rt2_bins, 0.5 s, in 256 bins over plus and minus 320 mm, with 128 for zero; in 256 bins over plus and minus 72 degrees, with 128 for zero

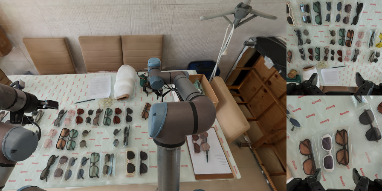R 676 -151 133, 0 -1 -100, 41 91 -1, 74. L 365 361 439, 48 -2 -87, -1 100 -3, 88. Camera -70 -62 989, 66 -2 -75, -4 -100 -1

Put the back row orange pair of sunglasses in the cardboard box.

0 128 129 122 128 128 128 38 128 128 128 128 128 128 0
